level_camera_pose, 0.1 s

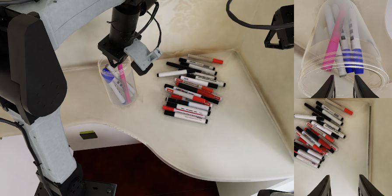R 253 306 338, -10 87 48, 98 1 19, 32. L -109 423 410, -29 95 11, -52 -6 -85, 23. Camera 600, -5 83 55, 100 6 0
R563576334490587548598501519032 L473606353471595511448494415023

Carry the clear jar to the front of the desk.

L474601352472595513448496415025
